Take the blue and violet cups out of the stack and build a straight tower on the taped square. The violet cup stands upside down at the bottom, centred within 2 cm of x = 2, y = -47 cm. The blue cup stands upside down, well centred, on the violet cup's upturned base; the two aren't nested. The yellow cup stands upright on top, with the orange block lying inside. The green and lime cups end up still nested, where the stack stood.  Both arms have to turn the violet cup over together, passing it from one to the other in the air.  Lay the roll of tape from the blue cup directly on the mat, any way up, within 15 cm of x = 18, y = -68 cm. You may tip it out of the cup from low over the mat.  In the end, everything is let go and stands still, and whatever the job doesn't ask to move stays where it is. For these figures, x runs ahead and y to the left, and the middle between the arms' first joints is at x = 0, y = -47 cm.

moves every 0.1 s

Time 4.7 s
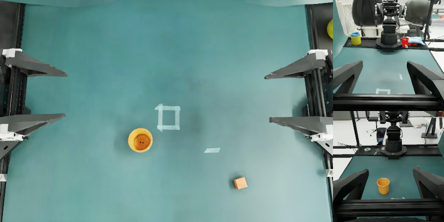C578 R543621283400507495495500600066 L459623284600506502502498400066

R507504513503505495500
R515507526505510490500
R513506525505509491500
R514503527505510489500
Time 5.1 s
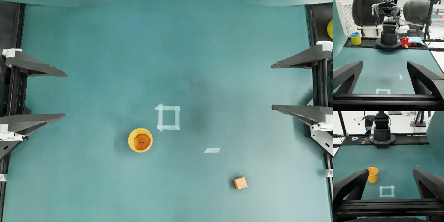C578 R548626290402518505504496600066 L459623284600506502502498400066

R516502529506510487500
R512499523504508491500
R512500524502508490500
R514501526502509487500
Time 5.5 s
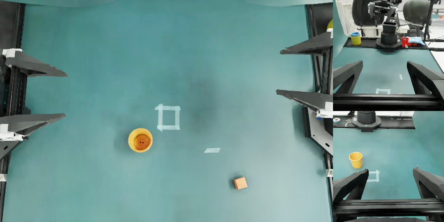C578 R552628299407533516513489599066 L459623284600506502502498400066

R517502532500512483500
R518502532499512482500
R517503529497510481500
R516505529495509480500
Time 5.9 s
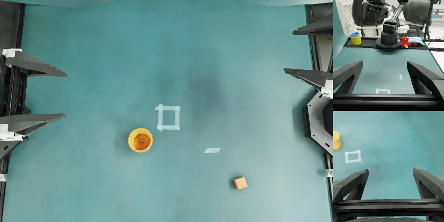C578 R559631310420553528524485596066 L459623284600506502502498400066

R516505528493508480500
R517504528491507481500
R519505527489505481500
R521506527488505482500
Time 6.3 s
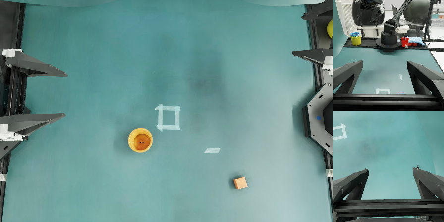C578 R566634320439575527529488595066 L459623284600506502502498400066

R524506526488503482500
R527506526488502482500
R518503517492501489500
R520503515493500490492
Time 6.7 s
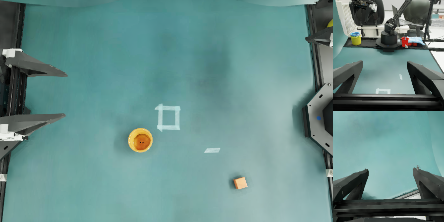C578 R575638327456588519530495595065 L459623284600506502502498400066

R525504516493497489492
R528505518493499489495
R531506517494498490492
R532507514495495490493
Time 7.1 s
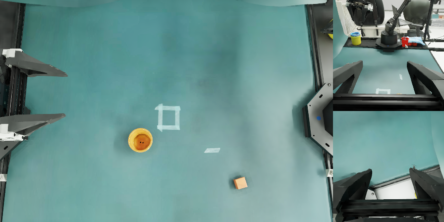C578 R585641333469595510526499596054 L459623284600506502502498400066

R536508514496495491500
R526504510498497494500
R526504509499496495492
R530505509499494494492
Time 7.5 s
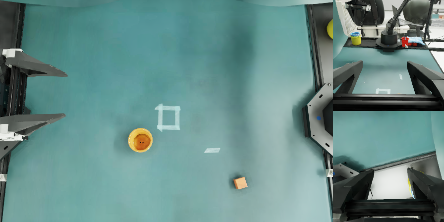C578 R595644336478597505521500598048 L459623284600506502502498400066

R538508511499494493495
R527504508499496495500
R527504507499496495482
R530505508499494494482
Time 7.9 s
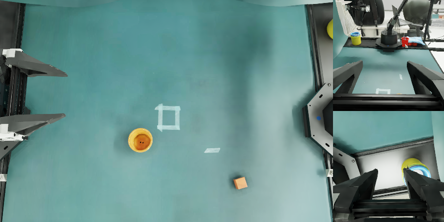C578 R606648339485599502515500599033 L459623284600506502502498400066

R538508510499494492490
R528504508500496494500
R528505508500495495500
R531506510500494494500
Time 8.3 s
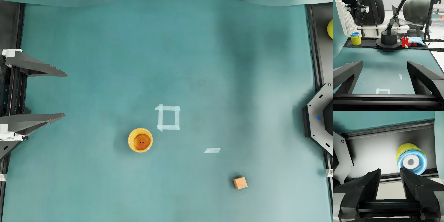C578 R617651342493600500508501600028 L459623284600506502502498400066

R535507511500495493500
R528505509501496495500
R519508507501496496500
R513511505501497497500
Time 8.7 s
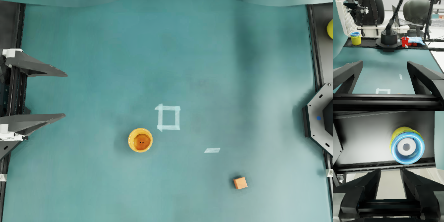C578 R626655345499600499504501600028 L459623284600506502502498400066

R509513503
R507512501
R506510500499499499500
R505508499
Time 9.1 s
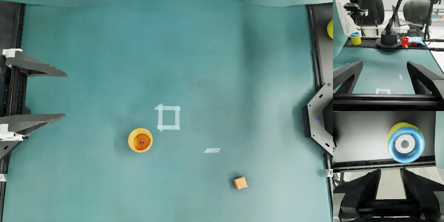C578 R629659346501600499503501600028 L459623284600506502502498400066

R504508499499498499500
R504507500
R504507499
R503505499
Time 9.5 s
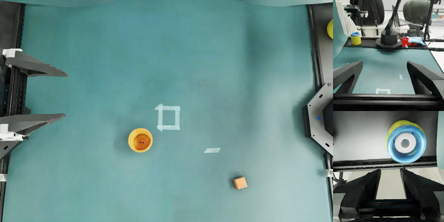C578 R630662346502600499502501600028 L459623284600506502502498400066

R503503499
R501501499
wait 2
R500500498
R500500497
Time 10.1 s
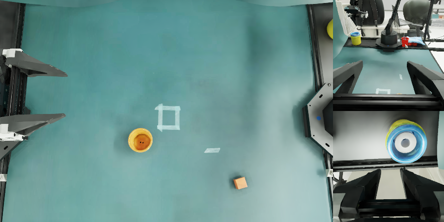C578 R631662346502600499502501600028 L459623284600506502502498400066

hold
hold
hold
hold
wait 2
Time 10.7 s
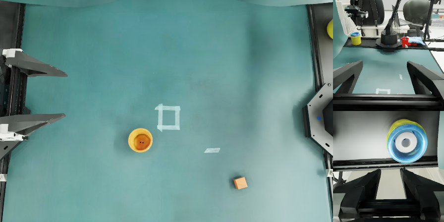C578 R631662346502600499502501600028 L459623284600506502502498400066

hold
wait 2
R494512500500499500500
R488524501
R489521502500498500500
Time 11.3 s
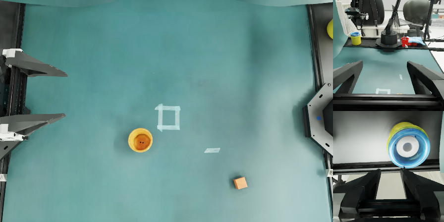C578 R629666346502600499501501600028 L459623284600506502502498400066

R489521501
R490522500
R490522501
R493515501
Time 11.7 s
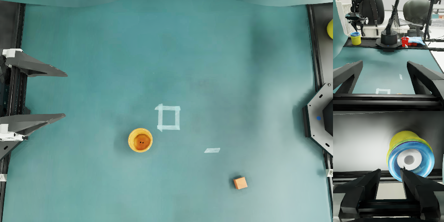C578 R626673346502600499499501600028 L459623284600506502502498400066

R495513501
R496513500
R496513499
R497510500
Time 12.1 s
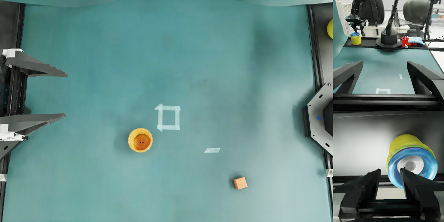C578 R626677346502600499499501600028 L459623284600506502502498400066

R498509500
R498509500
R498510500
R498507500
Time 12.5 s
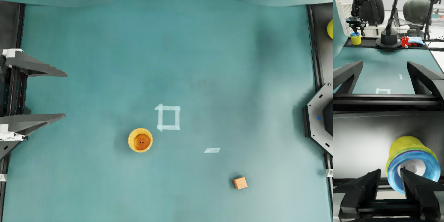C578 R626679346502600499499501600028 L459623284600506502502498400066

R498504500
R499502500
R500502500500501499500
R500502499
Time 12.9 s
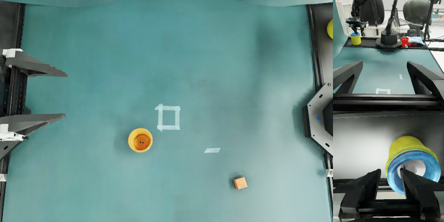C578 R626680346502600499500501600028 L459623284600506502502498400066

hold
hold
hold
hold
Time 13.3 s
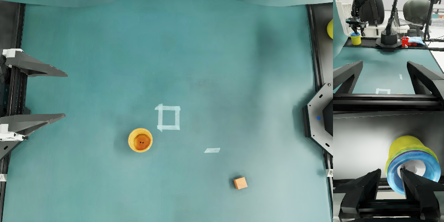C578 R626680346502600499500501600028 L459623284600506502502498400066

hold
hold
hold
R502494504501500500494
R503487508503501500494
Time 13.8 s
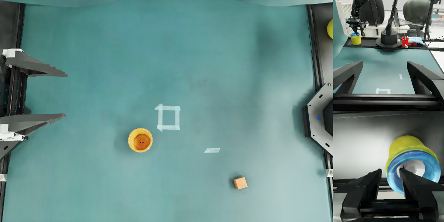C578 R626679346503600499500501600024 L459623284600506502502498400066

R504484508503501500500
R504483508503501500500
R503488506
R502492505
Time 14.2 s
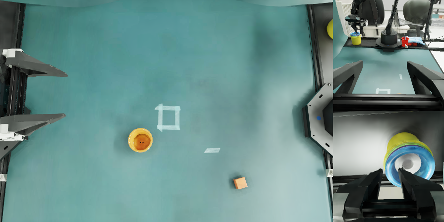C578 R626676347503600500501500600023 L459623284600506502502498400066

R501496503
R500499501500500500500
R499501498
R499502497498499500500
R499502498
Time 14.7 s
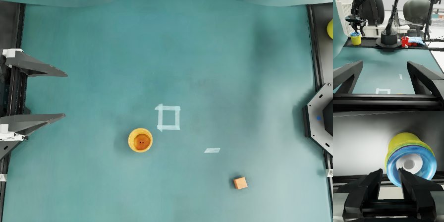C578 R626676346503600500501500600023 L459623284600506502502498400066

hold
hold
hold
hold
R500499500500500500477
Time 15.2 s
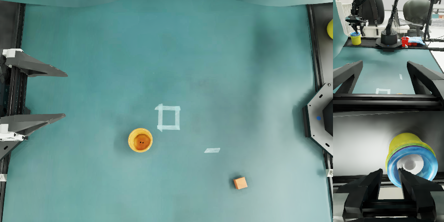C578 R626677346503600499501501600017 L459623284600506502502498400066

R500499500500500500477
R500500500500500500489
R500499501500500500490
R500500500500500500490
R502489505502500500490
R503479508504501500490
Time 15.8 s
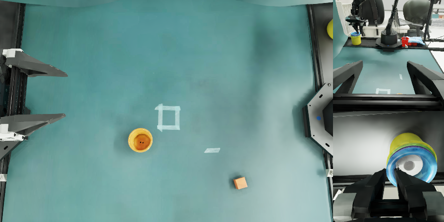C578 R626676346503600499501501600011 L459623284600506502502498400066

R503480509504501500490
R503487507503501500490
R502495504
R501499501501500500490
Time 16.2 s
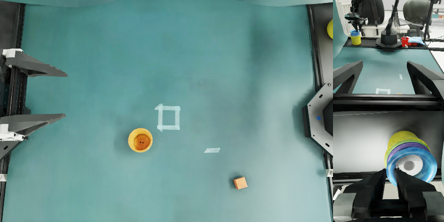C578 R626673347503600500501500600011 L459623284600506502502498400066

R500501499500500500490
R500502498499500501490
R500502498
hold
hold
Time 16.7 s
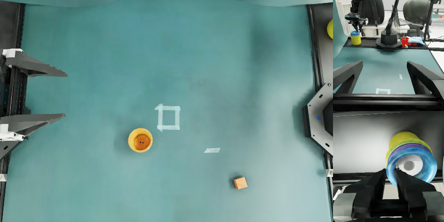C578 R626674346502600499501501600011 L459623284600506502502498400066

hold
hold
R501485503502500500490
R501470506503500499490
R502473508504500499490
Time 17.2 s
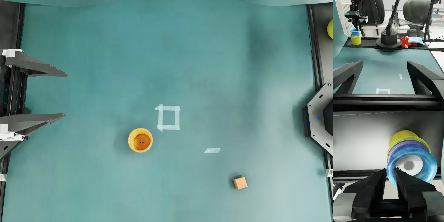C578 R626669346502600499501501600011 L459623284600506502502498400066

R501473506503500500490
R501471504
R501465504
R501463504
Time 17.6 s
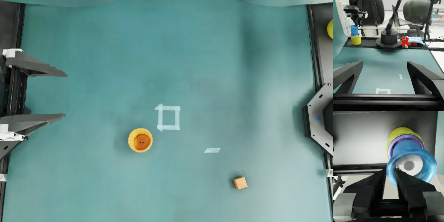C578 R626660346502600499500501600011 L459623284600506502502498400066

R492462501503502501490
R482462499503504503490
R480467499503503504490
R472479497503504506490 L503504501
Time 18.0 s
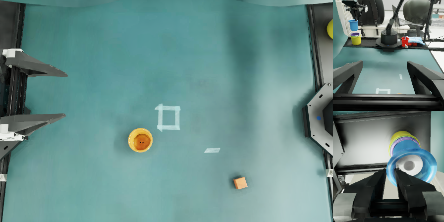C578 R621650345498600500505500600011 L459623284600506502502498400066

R465489494503506508490 L507508502
R459494492503506509490 L509511504500500499500
R457498490502506509490 L509512505
R457499490502506509490 L508512507501500498500
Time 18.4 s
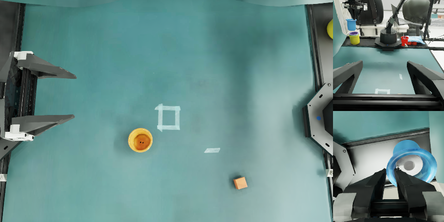C578 R608649341489599503513498599011 L462627284600505501501498400066

R456499490502506510490 L508511506
R471499493501504507490 L505507505
R471500493501504507490 L505508504
R467500492502506508490 L506509505
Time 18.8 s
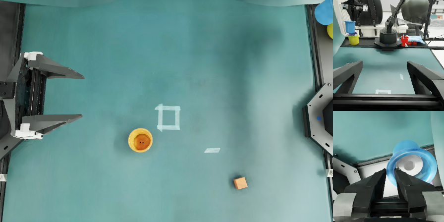C578 R597649338480598505520499598011 L464630285600504499500498400066

R458499490503506509490 L507511506500499498500
R456499488504505511490 L508511507
R457499487505503512490 L508511507
R458499487506503512490 L508510507
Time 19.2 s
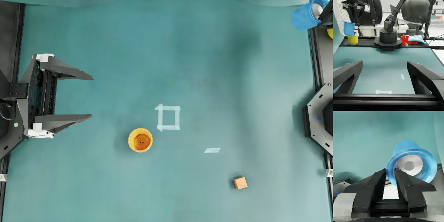C578 R583649333469594511526498597011 L468635286600504499499499400066

R459499486508502513490 L508511507501499498500
R458499484509501515490 L508512508
R464498486508500513490 L506509507
R465498485509499514490 L507510507
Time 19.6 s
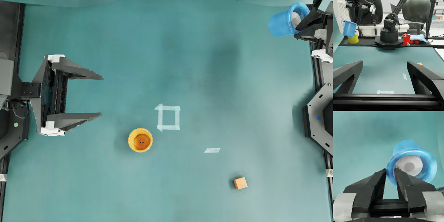C578 R570650327455587519528493596011 L471639288600503499499499400066

R464498483510498516490 L509512507501499498500
R472497487509498513490 L507508507
R472498485509497513490 L508508507500499497500
R469498484510496516490 L510509508500499497500
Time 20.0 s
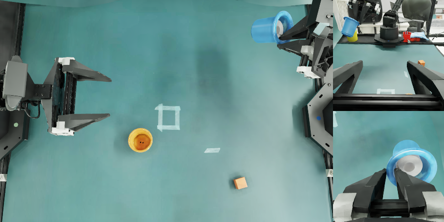C578 R561650321441576526527488596011 L474645289600503499499499400066

R464497478511493519490 L512510510501499496500
R464497476510492519490 L514510510501499496500
R464497476508492519490 L514509510501499496500
R464498475506491519490 L513508508501500496500
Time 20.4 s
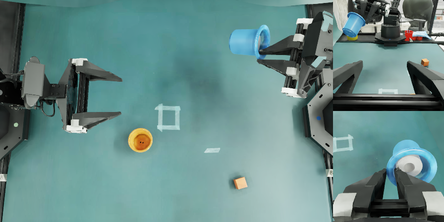C578 R549650313423558526521483596011 L479651291600501498498499400066

R473498482504494514490 L509503507501499496500
R473498481501494513490 L508502506501499496500
R470498479500494515490 L510502507501499496500
R472499478500493514490 L509501507501499497500
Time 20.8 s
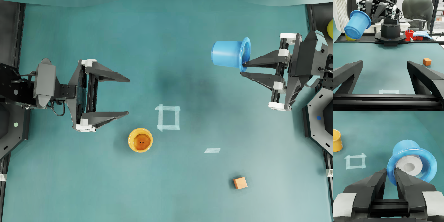C578 R540651306413544521516486598011 L482655292600500498498499400066

R470498477499492514490 L509499507501499497500
R468497475498492515490 L510499506501499497500
R471498476498492513490 L509497505501499497500
R471497476497492514490 L509496505501499497500
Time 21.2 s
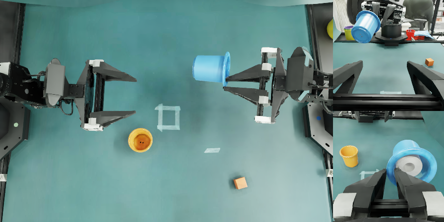C578 R530652298406532513510491599011 L485657293600499498498499400066

R472496478496493514490 L509494504501499497500
R473494479496494514490 L509492504501499497500
R480491484498495511490 L506491503
R483491487498496510490 L505492501
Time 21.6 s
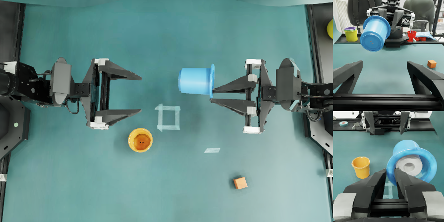C578 R524653292403522506505495600011 L488657294600499498498500400066

R484491488497496509490 L505492501
R485492487497496509490 L505492500
R486491489497496508490 L504492500
R488491490498497507490 L503492499
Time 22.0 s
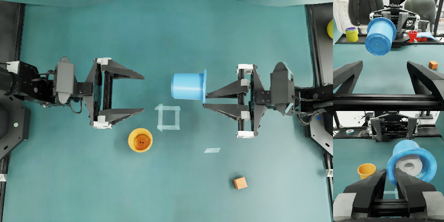C578 R520653289401516502502499600011 L489657294600499499499500400066

R489491491498497507490 L503492500
R490492490498497507490 L503492500
R490491491498497507490 L503492499
R491491492498497506490 L502492499
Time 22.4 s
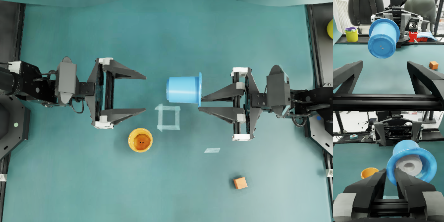C578 R517653288401512500500501600011 L490657294600499499499500400066

R493491494498498505490 L501492499
R495492495499498504490 L501492500
R497492496499498503490 L501492500
R497491496499499503490 L501491500
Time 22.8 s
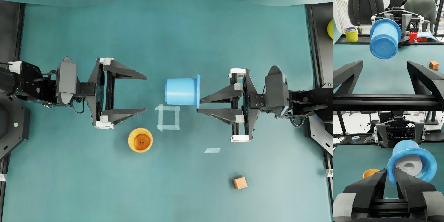C578 R517653287401511499499501600010 L491657294600499499499500400066

R497491497499499503490 L501492500
R497491497500499503490 L500492500
R497491497500499503490 L500492500
R497491497500499503490 L500492500
R497490497500499504490 L500492500
R497490497500499504490 L500492500
R497491497500499503490 L500492500
R497491497500499503490 L500492500
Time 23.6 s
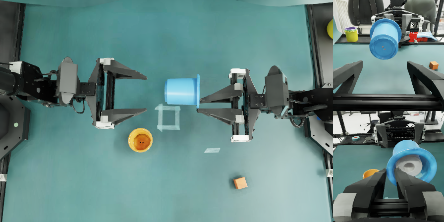C578 R517653287401511499499502600010 L491657294600499499499500400066

R497491497499499503490 L500492500
R497491497500499504490 L500492500
R497491497500499503490 L500492500
R497491497500499503490 L500492500
R497491497500499503490 L500492500
R497491497500499504490 L500492500
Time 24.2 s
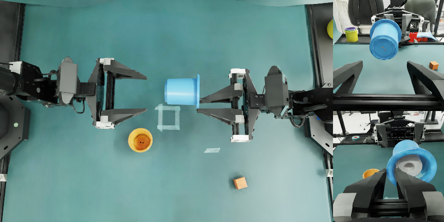C578 R517653287401511499499502600010 L491657294600499499499500400066

R497490497500499504490 L500492500
R497491497500499503490 L500492500
R497492497500499503490 L500492500
R497491497500499503490 L500492500
R497491497500499503490 L500492500
R497491496500499503490 L500492500
R497491497500499503490 L500492500
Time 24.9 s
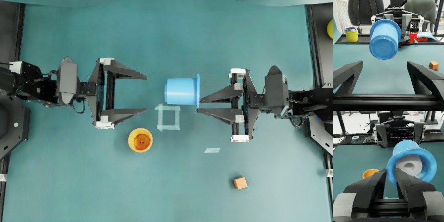C578 R517653287401511499500502600010 L491657294600499499499500400066

R497491497500499503490 L500492500
R497491497500499503490 L500492500
R497490497500499503490 L513489502501502496500
R497491497500499503490 L525486505501503494500
R497489497500499504490 L520491505501502495500
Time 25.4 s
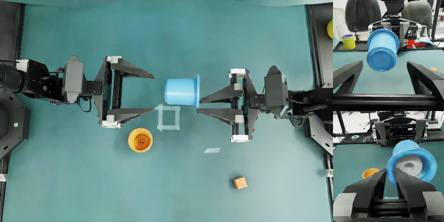C578 R517653287401511499500502600010 L496654294600494496496502400066

R497489497500499504490 L518497504500501498500
R497489497500499504490 L520498501499501499500
R497489497500499504490 L516498501
R497490497500499504490 L514499500
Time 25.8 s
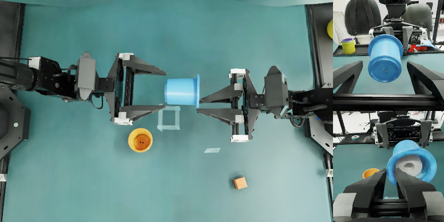C578 R517653287401511499500502600010 L502653295600492495495503400066

R497490497500499504490 L514499498
R497490496500499504490 L513499497
R497491496500499503490 L511499498
R497491496500498503490 L510498499
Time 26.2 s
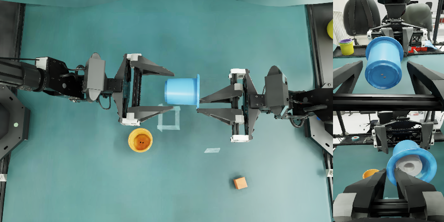C578 R517653287401511500500502600010 L506653295600493495495503400066

R497491497500498503490 L509498500
R497491498500499503490 L509498499
R497491498500499503490 L508499499
R497491499500500504490 L505499499
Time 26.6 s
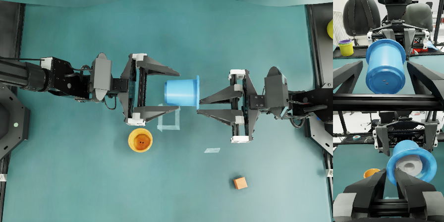C578 R517653286401511499499501600010 L509653295600493495495503400066

R497491499500500504490 L503499500
R497491499499500503490 L501501500
R497491498 L501502501
R497491498500499503490
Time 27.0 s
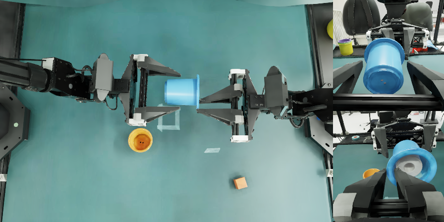C578 R517653287401511499500502600010 L509654295600493495495502400066

R497490497500499504490
R497490498500499504490
R497490498500499504490
R497490498500499503490
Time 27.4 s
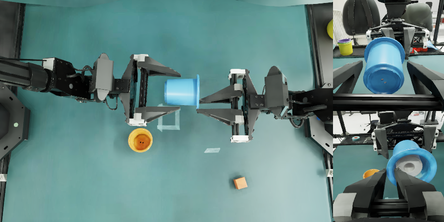C578 R517653287401511499499502600010 L509654295600493495495502400066

R497491498500499503490
R497491498500499503490
R497490498500499503490
R497490498500499503490
